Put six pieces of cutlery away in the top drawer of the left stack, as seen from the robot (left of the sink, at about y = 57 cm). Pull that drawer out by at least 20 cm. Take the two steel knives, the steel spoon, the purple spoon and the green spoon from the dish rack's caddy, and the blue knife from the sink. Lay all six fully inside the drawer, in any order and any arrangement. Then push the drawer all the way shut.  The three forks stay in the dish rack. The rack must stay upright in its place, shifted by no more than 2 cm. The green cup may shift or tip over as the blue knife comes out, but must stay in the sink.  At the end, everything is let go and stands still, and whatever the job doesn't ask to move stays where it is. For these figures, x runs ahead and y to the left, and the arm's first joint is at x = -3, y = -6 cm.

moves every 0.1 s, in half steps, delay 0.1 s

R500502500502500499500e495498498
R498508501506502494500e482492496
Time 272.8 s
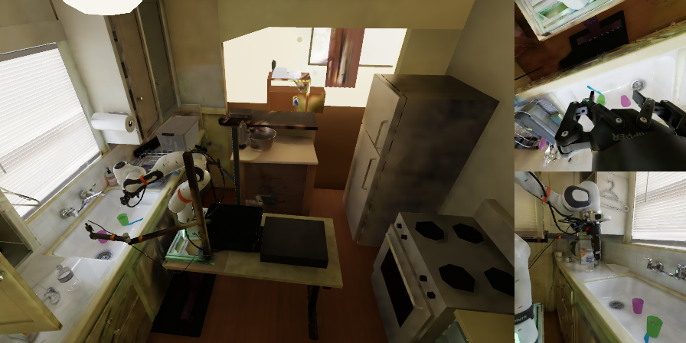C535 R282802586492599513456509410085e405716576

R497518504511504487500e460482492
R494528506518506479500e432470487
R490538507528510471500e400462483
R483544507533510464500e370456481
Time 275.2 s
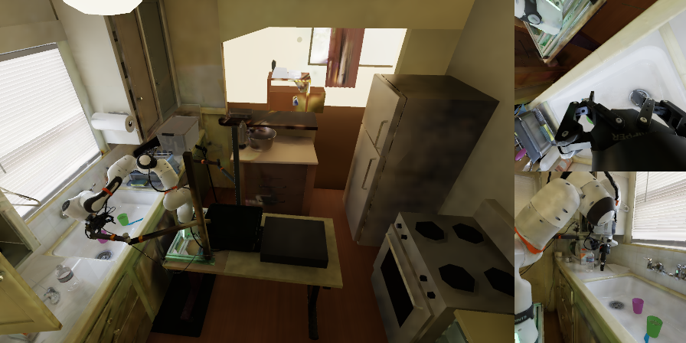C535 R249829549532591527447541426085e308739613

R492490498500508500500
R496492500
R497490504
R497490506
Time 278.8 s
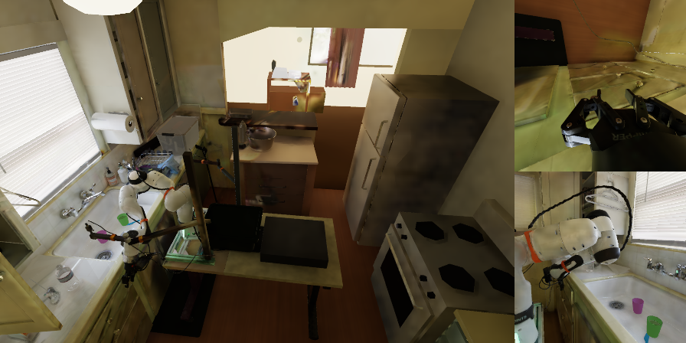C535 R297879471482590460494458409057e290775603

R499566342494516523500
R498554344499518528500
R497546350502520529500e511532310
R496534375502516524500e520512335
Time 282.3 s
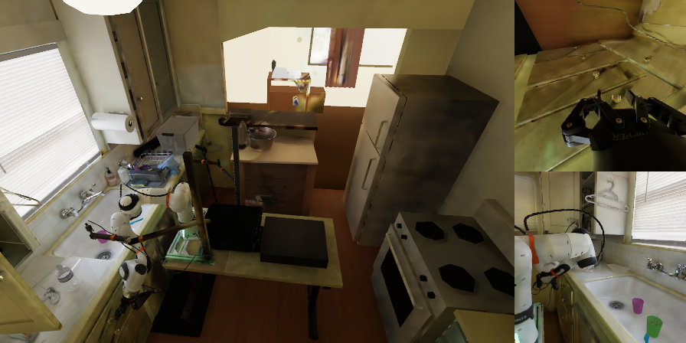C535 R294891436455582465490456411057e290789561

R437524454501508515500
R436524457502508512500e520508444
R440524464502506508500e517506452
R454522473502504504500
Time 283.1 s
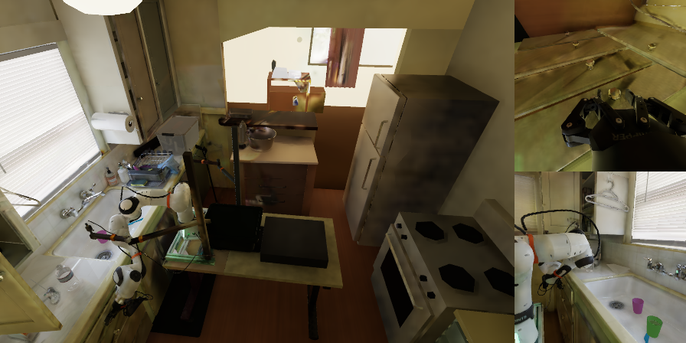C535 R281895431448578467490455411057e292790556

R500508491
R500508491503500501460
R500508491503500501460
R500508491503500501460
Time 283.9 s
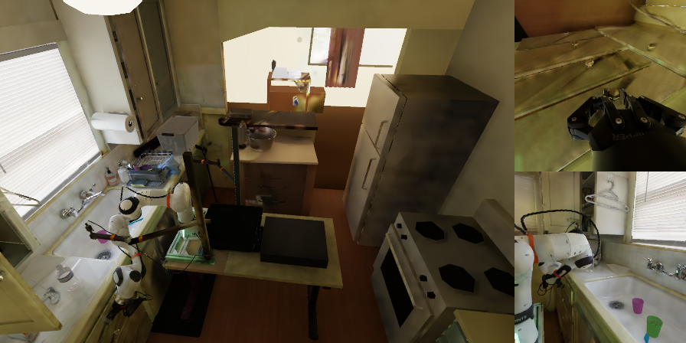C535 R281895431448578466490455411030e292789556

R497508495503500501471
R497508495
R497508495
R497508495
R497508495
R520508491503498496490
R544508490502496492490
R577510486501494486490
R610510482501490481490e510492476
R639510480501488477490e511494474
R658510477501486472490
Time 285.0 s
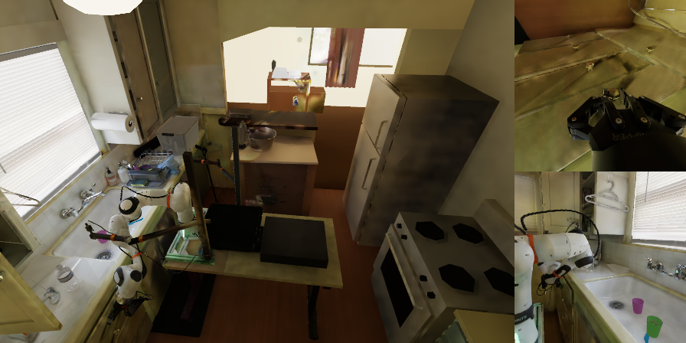C535 R287895430451580465490455411030e292789555

R664510476500486470490
R662508476500486470490
R656508478498486471490
R651508478498488471490
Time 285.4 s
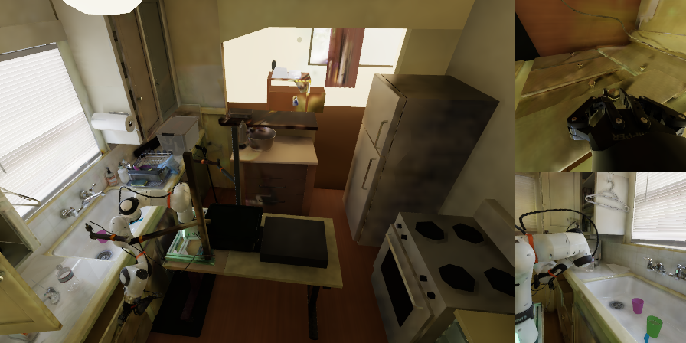C535 R305895428461584462491456411030e293789553

R650508479498488471490e515512469
R650508479500488470490e517514468
R645508479500488470490
R643508480501490472490
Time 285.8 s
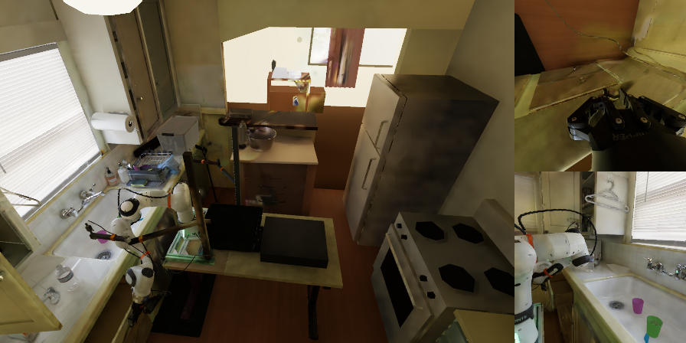C535 R322895426471587459492455411030e295789550

R622508482500492475490
R605508484499494478490
R577506486499496482490e512514480
R553506489501496486490e509512486
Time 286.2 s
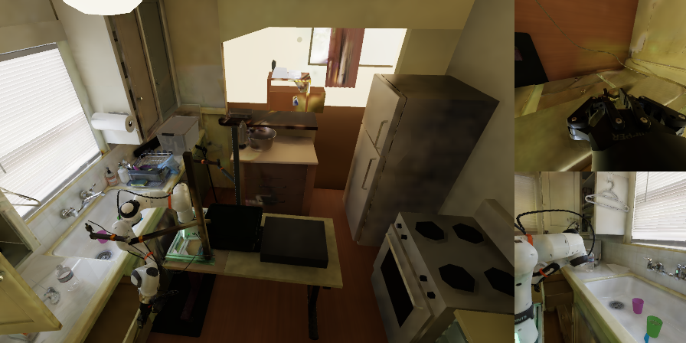C535 R334895425478588458492455411030e296789547

R536506492502498487490
R528506492502498490490
R525506491502500490490
R525506491502500490490
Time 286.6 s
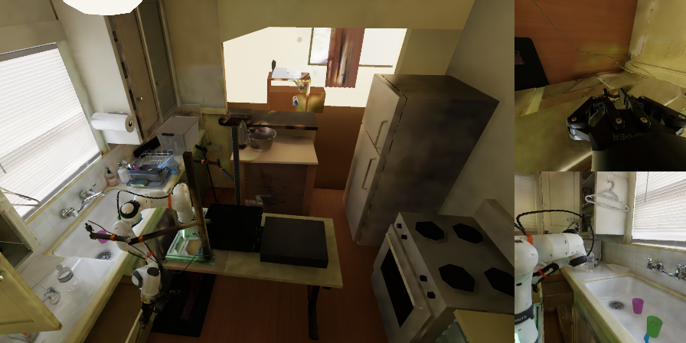C535 R336895425480588458492455411030e296790546

R525506491502500490490
R525506491502500490490
R525506491502500490527
R525506491502500490527
R525506491502500490527
R517508493503500494519
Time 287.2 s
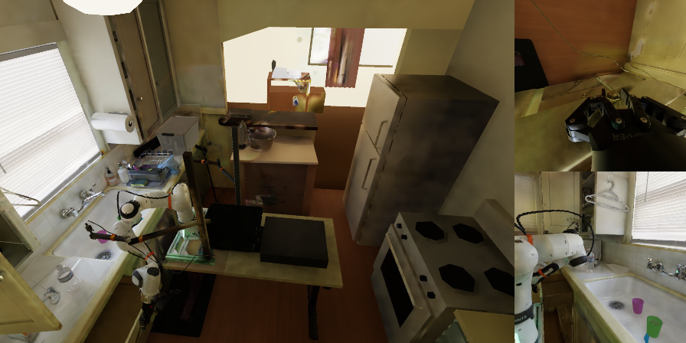C535 R338895424482588457491455411047e296790546

R509506495503500496510
R502502495
hold
hold
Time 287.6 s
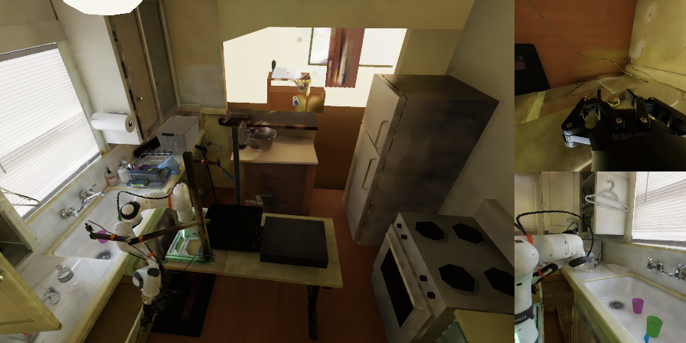C535 R339896424483589457490456411057e297791545

hold
hold
hold
hold
R511474508494496494500
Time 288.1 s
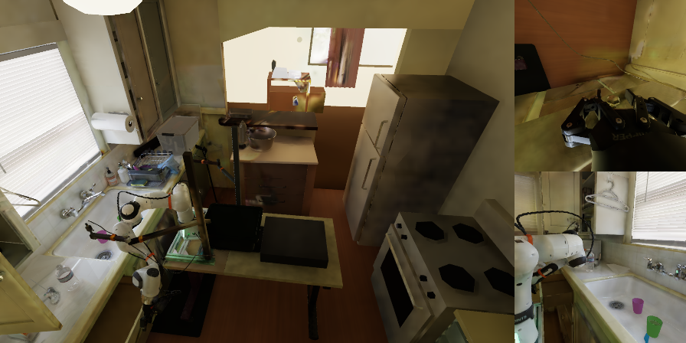C535 R339896424483589458490456411057e297791546

R522446515484492488500
R518412513479482473500
R509388513476474463500
R494376510476470456500
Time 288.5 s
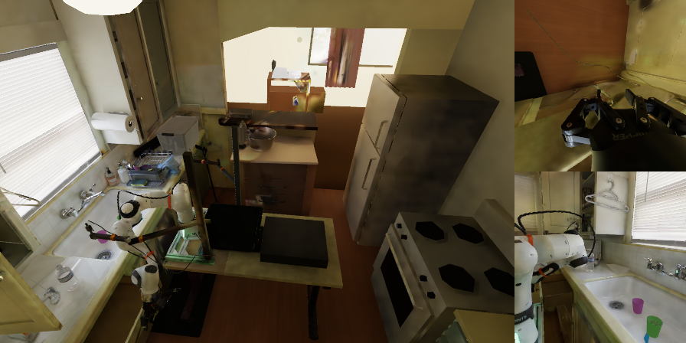C535 R343887422497586450491450414057e294790551

R488372507477468453500e467474586
R480382518477470458500e472472583
R473392530477472465500
R449430570482486487500
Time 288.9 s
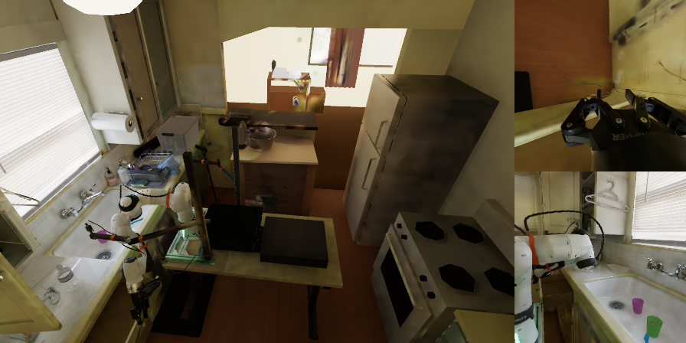C535 R339869421526576441490441420057e289789564

R432460607486496503500
R422486637491504514500e483434629
R417498654494508519500e491428636
R418510664501514527500
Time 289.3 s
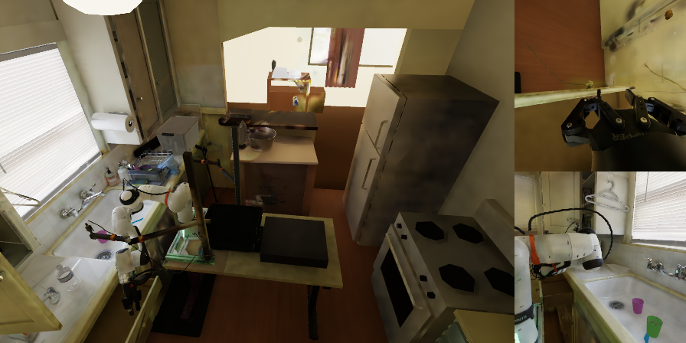C535 R326865433525570434490434426057e287787580

R420514668509518529500
R439524669522524533500
R450534670536530537500
R461518682548532534500
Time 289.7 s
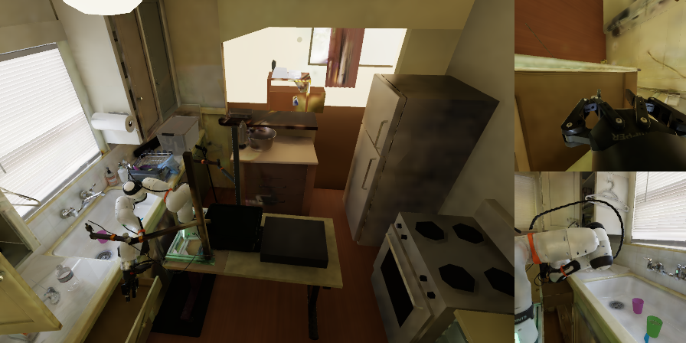C535 R313869453509576435490436424057e288779597

R465492689554532528500e558328573
R464456699556530515500e582302581
R465438710557528505500
R467430718557526501500
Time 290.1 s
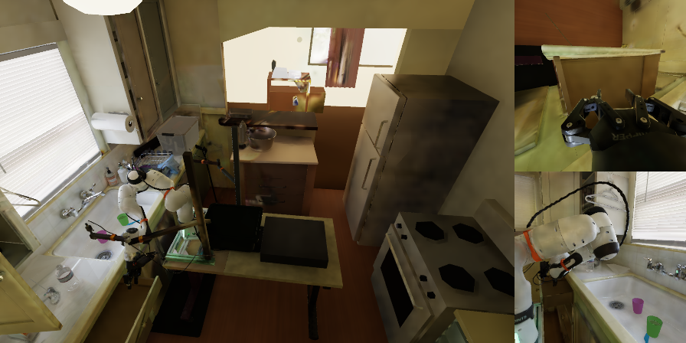C535 R307864474498588452480453414057e295763610

R470434723558524498500
R470440723554526496500
R470444718551526493500
R462446709544532492500
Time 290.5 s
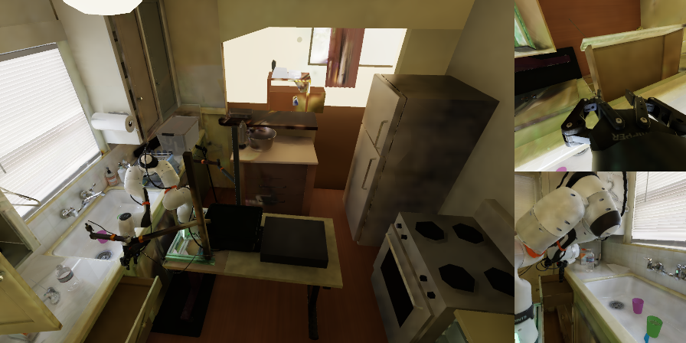C535 R299851500498596473466474410057e313744625

R457444698538536491500
R449442689532540492500
R444438680528542492500
R443436673523544492495
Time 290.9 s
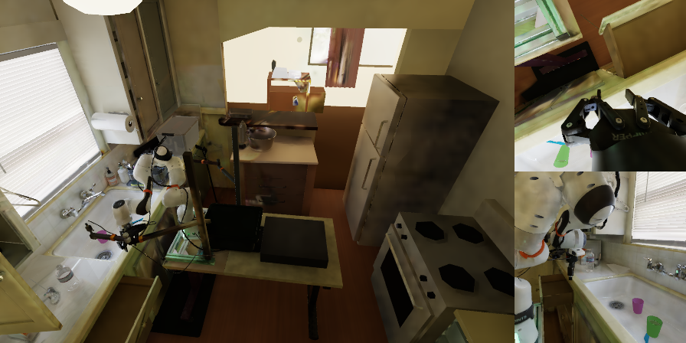C535 R289841526499599488446489416057e332738639

R439432669520546491495
R437430670519548490500
R435428671519548490500
R439430674519546490500
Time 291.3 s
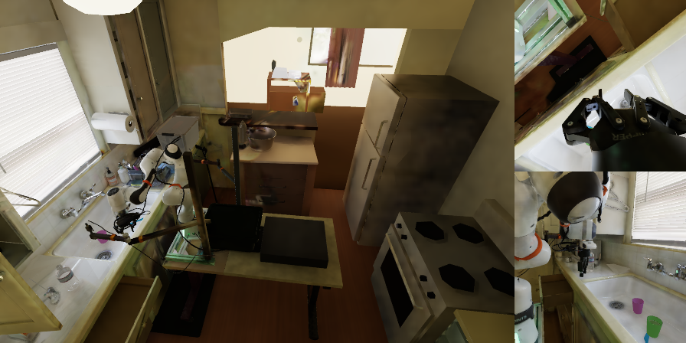C535 R278830549501600494427497432052e346739647

R444432675520546491500
R451434679520544491500
R457436682520544491500
R466440686521542493500
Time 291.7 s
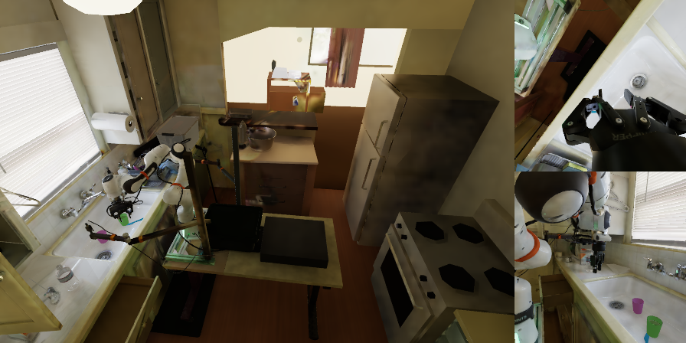C535 R268821573504600499413503451052e356739650

R472442690520540494500
R482446694520538494500
R486448698518536495500
R492452702518534495500
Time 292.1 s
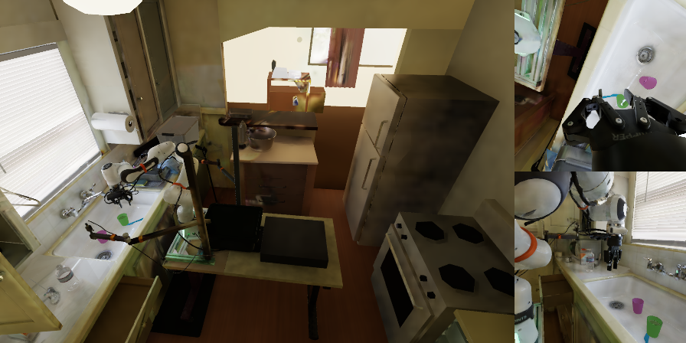C535 R261813598505600503405506469052e364739651

R498456703519532497500
R502462708520528499500
R508468709520526499500
R515474710518526499500
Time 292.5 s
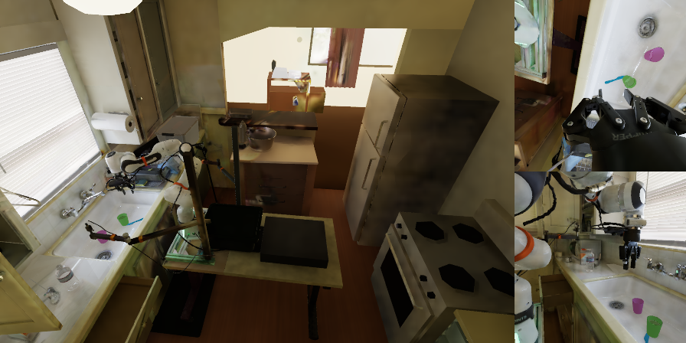C535 R259806625504600506401505484052e371739651

R520476710517524498500
R523476708515524499500
R525476707515524499500
R527474706515524499500
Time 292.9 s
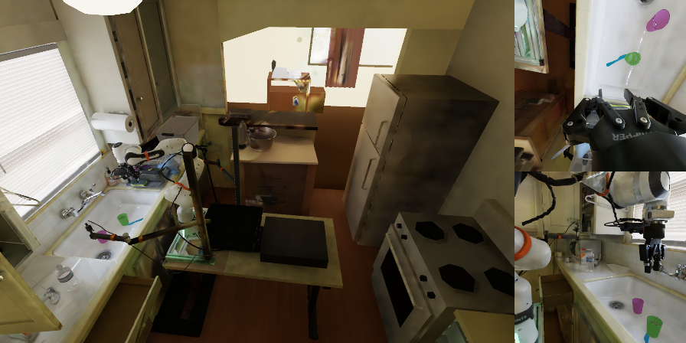C535 R258802653502600509400502496052e376740652

R528474705514524497500
R528474705514524497500
R528472705514524497500
R530490695513524495500
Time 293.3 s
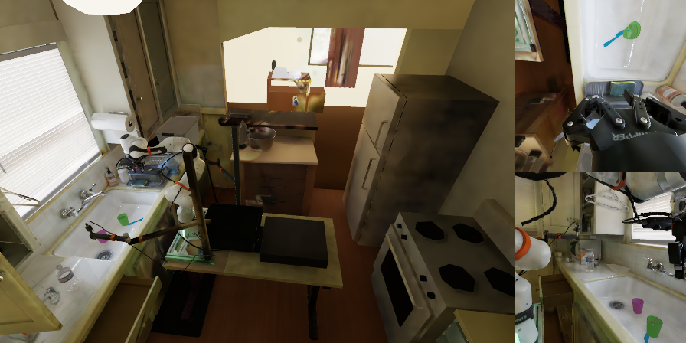C535 R259798681499599512400498507052e377742653

R527508685511524494500
R525540652507522492500
R521564623503520494500
R517566591502516495500
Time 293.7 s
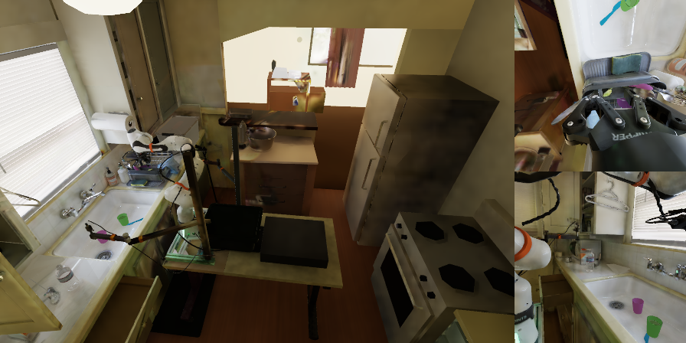C535 R262801703500599513402498518052e375745655

R515560569502512495500
R515538549503508494500
R514518535506506494500
R514506526508504494500
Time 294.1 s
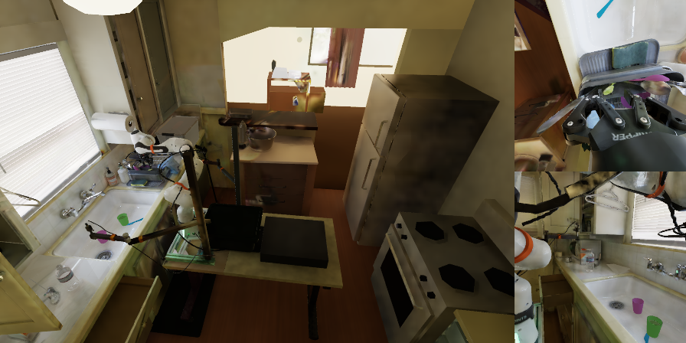C535 R262809709500599510402498521052e372749657

R515502524508504494500
R517502523508504494500
R519502524508504494500
R519502524508504494500
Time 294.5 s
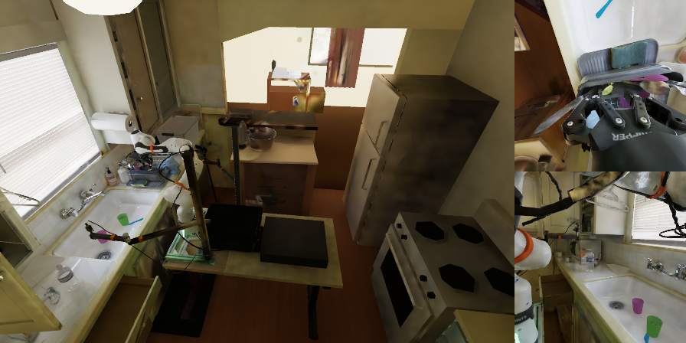C535 R261808709500599510402498522052e372749658

R519504524508504494500
R521504523508504494500
R521504523508502494500
R521504523508502494500
R521504523508502494500
R521504523508502494500
R521504523508502494500
R519504519506502494500
R517504511504502495500
R514502506
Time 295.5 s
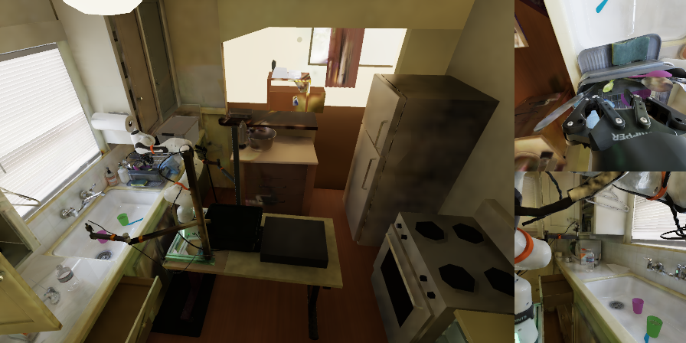C535 R262809712501599513402499522052e372749658

R511500503
R510500502
R510500502
R510500502
R510500502
R509500500
R509500500
R508500498
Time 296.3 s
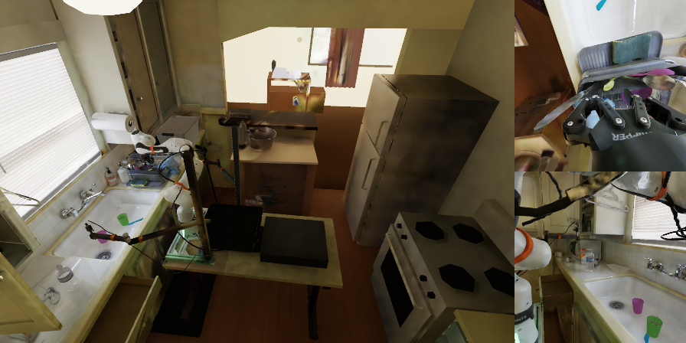C535 R263809712502599513402499522052e372749658

R507500496
R505500497
R505500497
R505512497
R504526498
R504542498
R501552497
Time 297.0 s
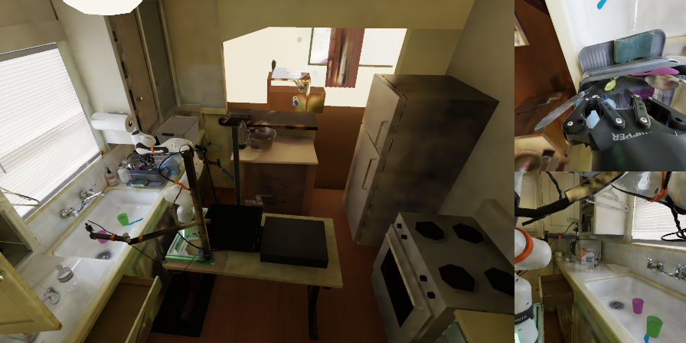C535 R264811713504599514403500522052e372750658

R494552497
R489548497
R486538496
R486530496
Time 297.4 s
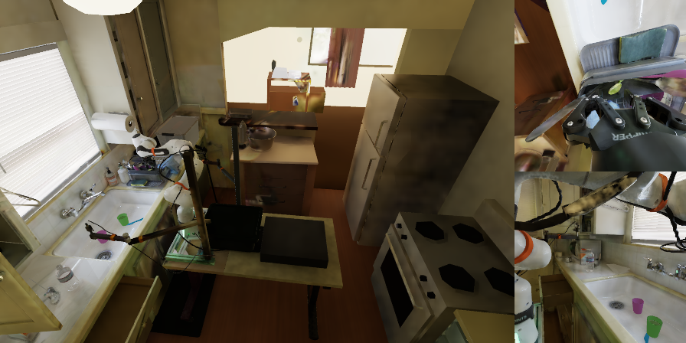C535 R266818713505599513402502522052e373751659

R486520494
R485512492
R485508492
R485506492
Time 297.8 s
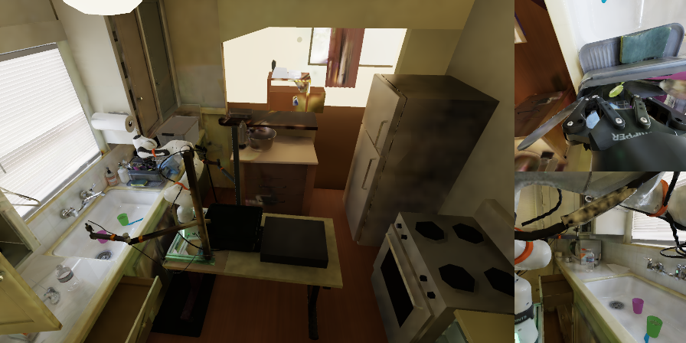C535 R265819714505599513402502522052e373752659

R488506495
R494504497
R497502499
hold
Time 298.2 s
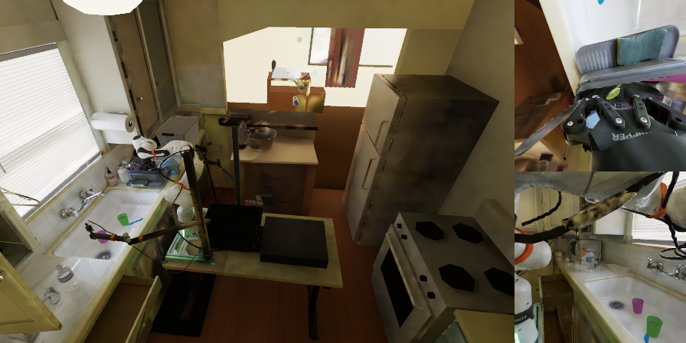C535 R264820713503599514402500522052e373752659

hold
hold
R500500500500502500460
R500500500500502500460
R500500500500500500460
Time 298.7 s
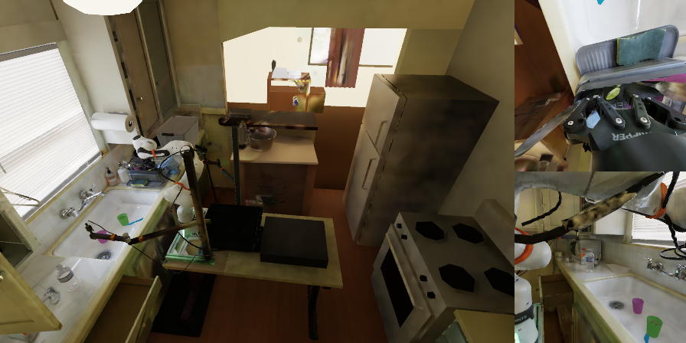C535 R264820713503599514403500523039e373753659

R500500500500500500462
R500500500500500500471
R500500500500500500472
R500500500500500500472
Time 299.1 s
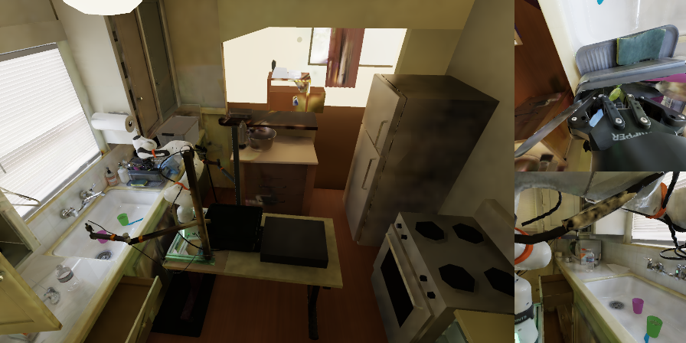C535 R264820713503599514403500523029e374752659

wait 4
R511484499
R520468499
R532442496
R543420495501498497490
R551394486508492494490
R556372477513486491490
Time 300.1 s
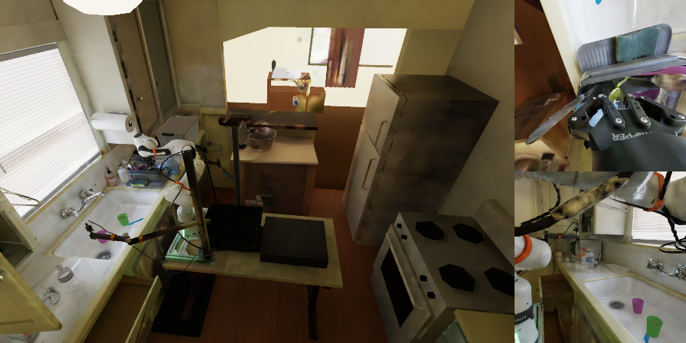C535 R266812714500599516403496523028e377750658

R556362470520482487490
R555360468524480485490
R549386469521482484490
R543410475517486484490
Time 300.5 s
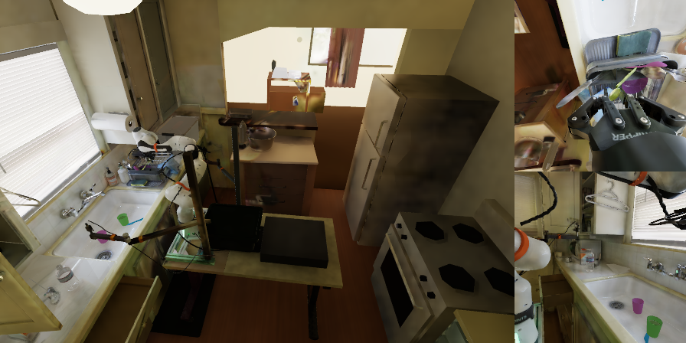C535 R270792711499596527401495515028e382744653

R536448483510490485490
R530474488505494488490
R526488493502496490490
R522490495498498492490
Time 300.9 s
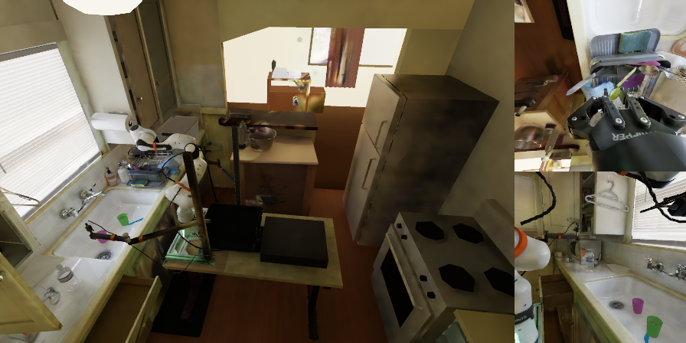C535 R272787710500595531401497512028e384740650

R520488496498498492490
R519488497498498492490
R518488495498498492490
R518488495498498492490
R518488495498498492490
R518488495498498492490
R518488495498498492490
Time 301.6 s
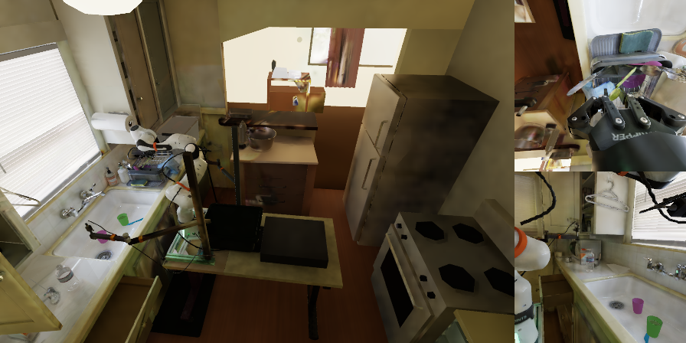C535 R273787710501595531401497511028e384739650

R516486496499498494490
R512486496
R508488498
R504492498
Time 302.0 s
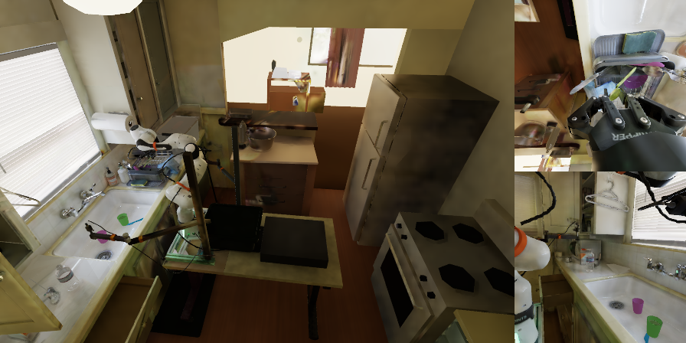C535 R274786709503595531401499511028e384738649

R504496498
R502496499
R502496499
R502496499
R502496499
R502496499
R503496501
